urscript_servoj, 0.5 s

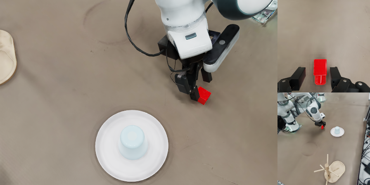R joints -15 12 23 -144 39 147 -128, 425 132 44, -8 41 -91, 98 20 0, 48. Camera 760 255 636, -30 -34 -89, -74 67 -1
servoj([-0.2673, 0.2073, 0.4051, -2.5218, 0.6814, 2.5703, -2.2363])
rq_move(61)

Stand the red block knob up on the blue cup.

servoj([-0.2574, 0.2852, 0.4141, -2.4948, 0.6882, 2.6162, -2.2428])
rq_move(223)
